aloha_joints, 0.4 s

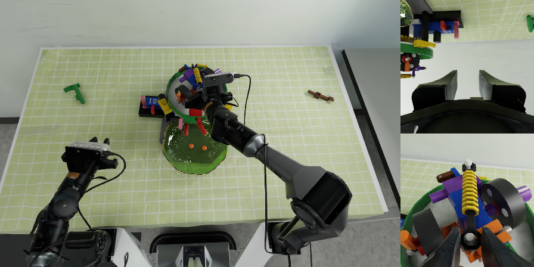R joints 41 98 -74 -61 28 75, 430 -43 231, 83 18 -53, 20 -98 -2, 18. L joints 0 42 -22 -49 12 51, 265 259 218, 89 -15 -42, 17 99 0, 28. Camera -3 1 868, 41 -4 -91, -4 -100 3
[0.006, 0.734, -0.390, -0.855, 0.202, 0.883, 0.28, 0.719, 1.703, -1.292, -1.062, 0.491, 1.316, 0.18]

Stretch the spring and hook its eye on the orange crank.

[0.006, 0.734, -0.390, -0.855, 0.202, 0.883, 0.28, 0.726, 1.696, -1.232, -1.244, 0.458, 1.502, 0.00]
